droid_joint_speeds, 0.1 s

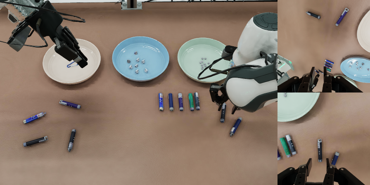R joints 34 18 -6 -133 5 151 41, 462 -282 57, 0 1 -100, -31 -95 -1, 38. L joints -18 25 -5 -102 -44 117 -104, 525 138 210, -28 -56 -78, 90 12 -41, 24. Camera -8 -2 854, 55 -1 -83, -1 -100 1

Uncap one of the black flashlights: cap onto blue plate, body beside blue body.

[0.00, 0.13, -0.01, 0.06, 0.02, 0.07, -0.01, 0.55, -0.01, 0.00, 0.00, 0.00, -0.02, 0.00, 0.01, 0.72]
